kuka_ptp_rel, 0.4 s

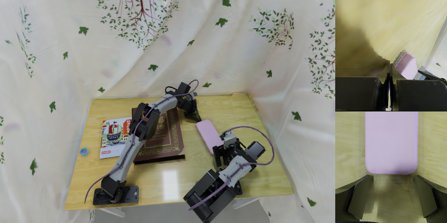R joints -53 47 14 -37 -45 -63, 158 -280 27, 71 23 -67, 30 -95 -1, 80. L joints -36 152 123 -32 42 -36, 375 -205 11, -11 -75 -65, -15 -64 76, 0. Camera -169 -17 908, 56 -1 -83, -6 -100 -3

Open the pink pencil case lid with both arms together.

R: PTP_REL {A1 5.58, A2 0.02, A3 -0.89, A4 4.45, A5 1.43, A6 5.45}
L: PTP_REL {A1 -1.05, A2 -2.75, A3 -5.49, A4 3.69, A5 -0.60, A6 -1.35}
